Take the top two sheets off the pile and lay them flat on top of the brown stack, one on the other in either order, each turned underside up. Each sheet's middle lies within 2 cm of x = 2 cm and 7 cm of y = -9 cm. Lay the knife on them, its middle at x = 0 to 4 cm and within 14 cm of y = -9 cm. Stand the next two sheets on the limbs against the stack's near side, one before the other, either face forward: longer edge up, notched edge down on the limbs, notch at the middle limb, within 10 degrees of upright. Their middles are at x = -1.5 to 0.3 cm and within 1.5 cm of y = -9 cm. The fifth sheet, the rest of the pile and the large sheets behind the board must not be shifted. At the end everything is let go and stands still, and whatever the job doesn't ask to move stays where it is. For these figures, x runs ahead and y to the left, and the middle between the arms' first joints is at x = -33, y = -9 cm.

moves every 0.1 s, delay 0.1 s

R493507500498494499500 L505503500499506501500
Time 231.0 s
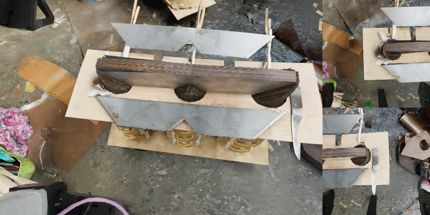C566 R579561300505589545599502485090 L444562320508589545599500484090

R486514499497488498500 L510506499498512502500
R478522498495482496500 L516510499497519503493
R473523498496478495500 L521514498496524503493
R472521499497476493500 L523516497495526504491
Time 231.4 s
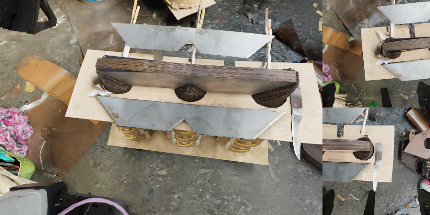C566 R576566299502591540600502492090 L446562320509589545597502477087

R474520499498475493500 L524516497495527504494
R474520500498475492500 L524515496495528504493
R475521500497475493500 L523515495494528503495
R474521500497475493500 L523516494494528503493
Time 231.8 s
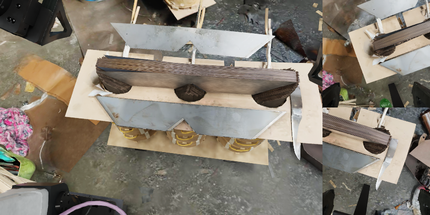C566 R565575298495594533598498521090 L453567321516591537587505451075

R475522499497475493500 L523516492494529503495
R475524499496475493500 L524515491494529503494
R475525499496475493500 L524516491493529504500
R475526500496475493500 L523516491493528504493
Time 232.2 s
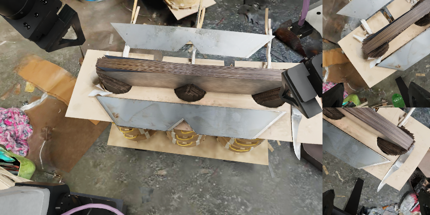C566 R556583297492596527589494545090 L459571321520593529571507430068

R475527500495475493500 L523515491493528503495
R475527500495476494500 L522512491494528503493
R475527501495476494500 L522511491494528503495
R475528500495475494500 L522509492494528503493
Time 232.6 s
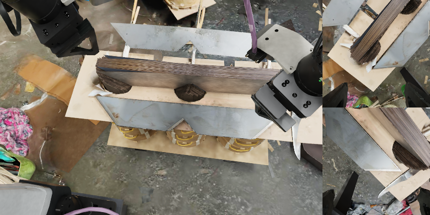C566 R547592296492598519574494567090 L466577320522596518549505413059

R474528499495475494500 L522509492494528503495
R474528498494475494500 L521509492494528503493
R475527498494475494500 L521509490494528503495
R475527498494475493500 L520509490494527503493
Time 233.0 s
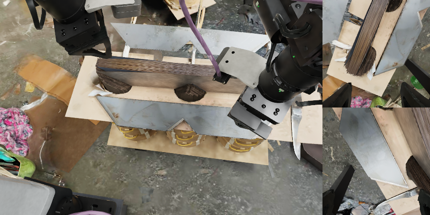C566 R539599296493599512557495582090 L472580320521597510527504404052

R476528497494475493500 L519509490494527503500
R476529496494475494500 L517509491493526504495
R477529496494475494500 L515508491493524504500
R481531498495479495500 L509504491495517503500
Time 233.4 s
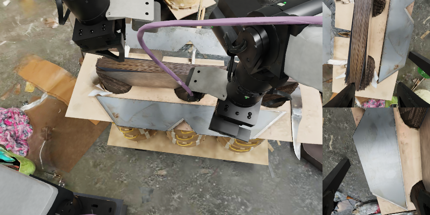C566 R529609296496600503532498595090 L479584320519598500498500400044

R487531499495483495500 L503501490496510502500
R493525500497489497500 L498498491496505502500
R498522500498493498500 L497498491496503501500
R500519500499495498500 L498498492496502501500
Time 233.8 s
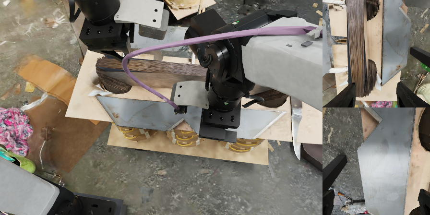C566 R525617296499600499518501598090 L481586320518598497489499401043

R500518500499496498500 L498498492496502501500
R501517500498497498500 L498498492496502501500
R501514498498498499500 L498498492496502501500
R502512498498498499500 L498498492496501501500
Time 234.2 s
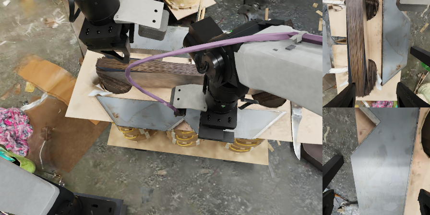C566 R524622298500600500515500599090 L481586320518598497487499401043

R502512497498498499500 L498498492496501501500
R502513497498498498500 L498498492496501501500
R503514496497498498500 L498498492496501501500
R503510496497499498500 L498498492496501501500
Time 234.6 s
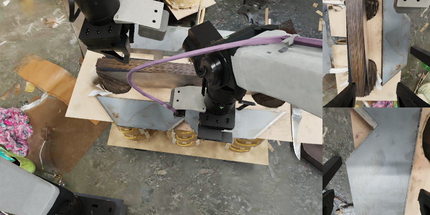C566 R524625298499600501515499599090 L481586320518598497487499401043

R504507496497499498500 L498498492496501501500
R503504495497499498500 L499498493497501501500
R504504494497499498500 L499499495
R504504494497499498500 L500500497
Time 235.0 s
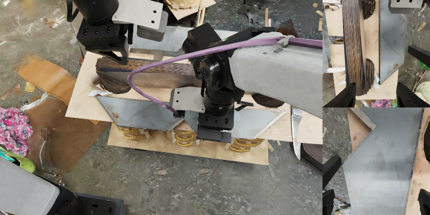C566 R524626299499600501514499599090 L481585318517598495487497401043

R504504494497499498500 L500500498
R504504494497499498500
R504504493497499498500
R504504494497499498500
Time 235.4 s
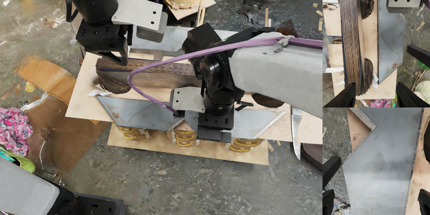C566 R524626299499600501514499599090 L481585318516598494487497401043

R503503495497499498500
R502502496
R502501496
R502500496
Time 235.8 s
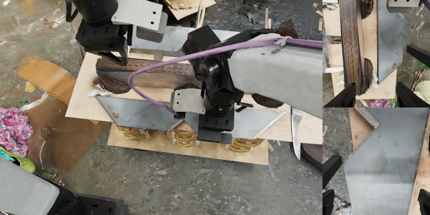C566 R524627298500600500514500599090 L481585318516598494487496401043

R502500497
R502500497
R502500497
R502500496
R502500497
R502500497
R502500497
R502499497
R502500497
R502499497
R501499498
R501500497
R501500498
R502500498
R502499498
R501499498
R501500499
R501501501
R501503502
R500503503
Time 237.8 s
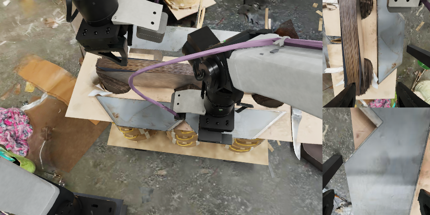C566 R525628298501600498514502599090 L481585318516598494486496401043

R499501505
R499500507
R499500507
R499500507
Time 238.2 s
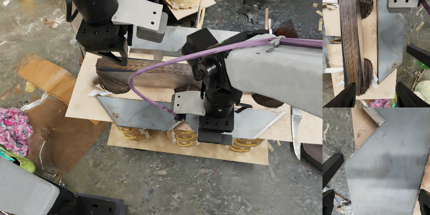C566 R525629297502600497513503599090 L481585318516598494486496401043

R499500507
R499500507
R499500506
R499501505
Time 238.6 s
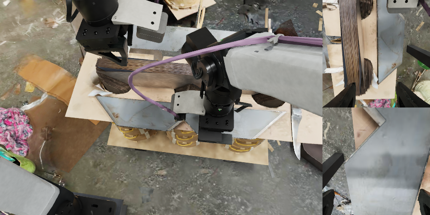C566 R525629298502600497513503599090 L481585318516598494486496401043

R499499502
R499497501
R500497500
R500497499
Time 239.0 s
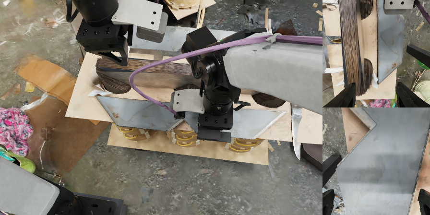C566 R524630299501600498513502599090 L481585318516598494486496401043

R500497499
R500497499
R500497499
R500497499
R500497499
R500497499
R500498499
R501499498
R501500498
R501500498
R501500498500500500493
R501500498500500500493
R501500498500500500486
R501500498500500500486
R501500498500500500486
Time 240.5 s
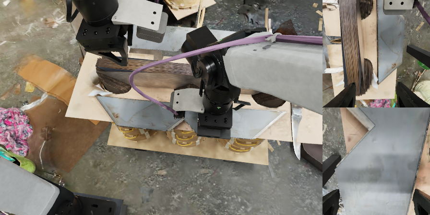C566 R524630300501600498513502599077 L481585318516598494486496401043

R500500497500500500486
R500500497500500500493
R500500497500500500493
R501500497500500500493
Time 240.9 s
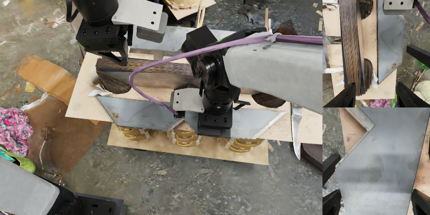C566 R524630300501600498513501599075 L481585318516598494486496401043

R501500497
R501500498
R500500497
R501500497
R501500497
R501500498
R500500497
R501500497
R501500497
R501500498
R500500497
R500500498
R501500497499500500516
R501501498499500500516
R500501497499500500511
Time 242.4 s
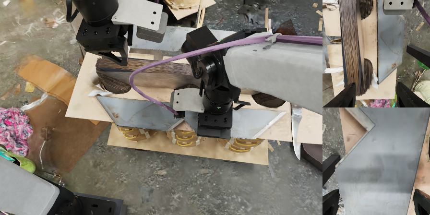C566 R524630300501600499513501599079 L481585318516598494486496401043

R500501497
R500501498
R501501497
R501501497
R500501497
R500501497
R501501497
R500501498
R500501497
R500501497
R501501497
R500501497
R500501497
R500501498
R501501497
R500501497
R500501497
R500501497
R500501498
R501501497
R500501498
R501501497
R500501498
R500501498
R500501498
R500501498
R500501498
R500501498
R500501498
R500501498
R500501498
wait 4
R500499500
hold
hold
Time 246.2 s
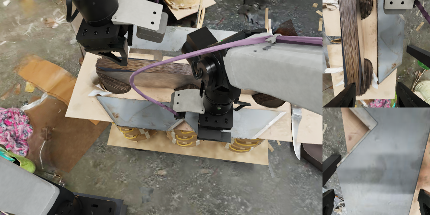C566 R525630299501600498513502599089 L481585318516598494486496401043

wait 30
R500501500
hold
hold
hold
R500501500500500500493
R500501500500500500493
R500501500500500500486
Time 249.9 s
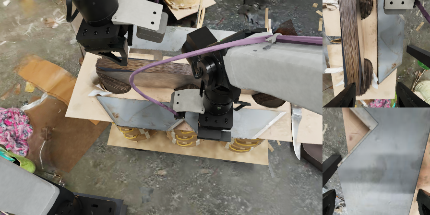C566 R525630299501600498513502599087 L481585318516598494486496401043

R500501500500500500486
R500501499500500500486
R500501498500500500486
R500501498500500500493
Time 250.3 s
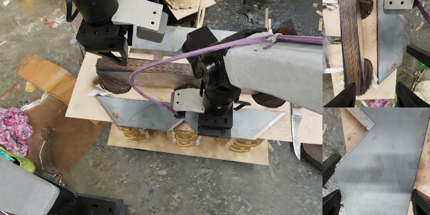C566 R525630299501600498513502599075 L481585318516598494486496401043

R500501498500500500493
R500501498500500500493
R500501498
R500501498
R500501498
R500501498
hold
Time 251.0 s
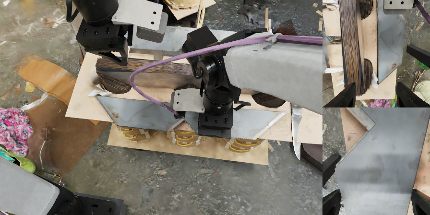C566 R525630299501600498513502599075 L481585318516598494486496401043

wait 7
R502494499
R503488499
R505487498
R507486498
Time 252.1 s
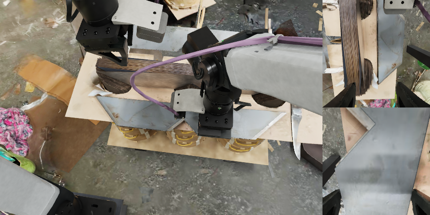C566 R525629299501600498513502599075 L481585318516598494486496401043

R507487500
R505489503
R503490504
R501490505
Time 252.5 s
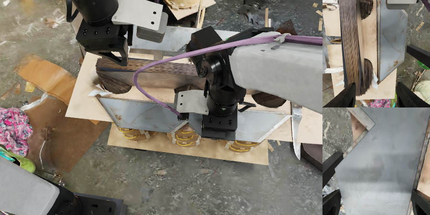C566 R527628297502600496514504599075 L481585318516598494486496401043

R501490505
R500490506
R500491506
R500491506
R500491506
R500491506
R500491506
R500491506
R499492507503500501490
R498494506
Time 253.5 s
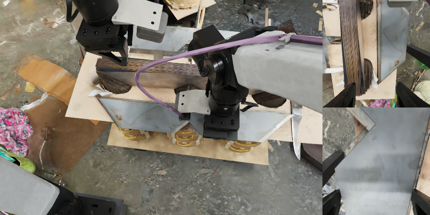C566 R527627297502600496513504599075 L481585318516598494486496401043

R498496506
R498496506
R497496506
R497496506
R498496506
R497496506
R498496506
R498496506
R497496506
R501490499498501499490
R504485491495501497490
R502476497499502496490
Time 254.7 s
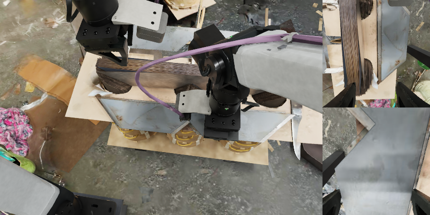C566 R528626296502600495513505599075 L481585318516598494486496401043

R500470505505503497490
R494467518515503498490
R491467526522503500490
R487473530526502501490
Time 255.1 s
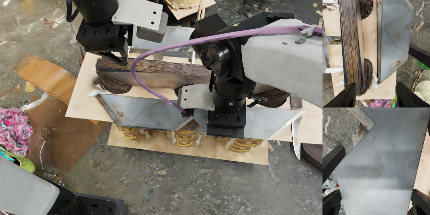C566 R529619297505600499515500599075 L481585318516598494486496401043

R486478534529503502490
R488484531529504501490
R491485527529504501490
R492481526530505500490
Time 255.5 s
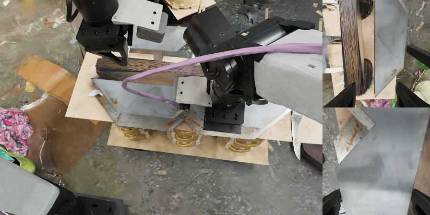C566 R527613302506598521514478597075 L481585318516598494486496401043

R493476527533506500490
R493472526535506500490
R493470523537506501490
R493468522538506501490
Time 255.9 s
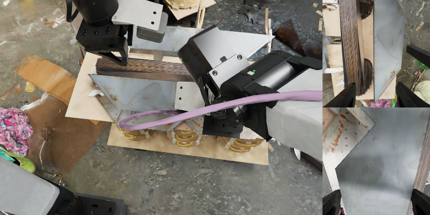C566 R527610303509590543512456589075 L481585318516598494486496401043

R492465522539507502490
R490462524540507504490
R489460524541507505490
R490459524542507506490
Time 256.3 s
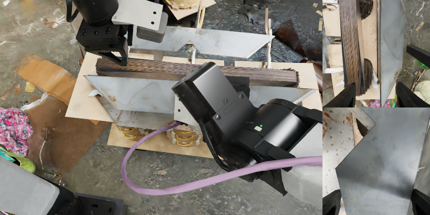C566 R527607302511577562508437577075 L481585318516598494486496401043

R490457524543507506490
R491456522543507507490
R492453520544507508490
R493455516541507510490 L514503497498500500500
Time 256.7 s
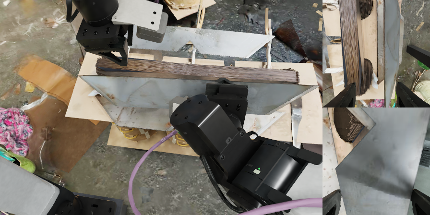C566 R527605304512554583503416554075 L481585318516598494486496401043

R495457513539507511490 L527505494496500501500
R498472508530507509490 L539507492495500501500
R500488504521506505490 L543507492494498501500
R501493502515505505490 L533504493495496500500
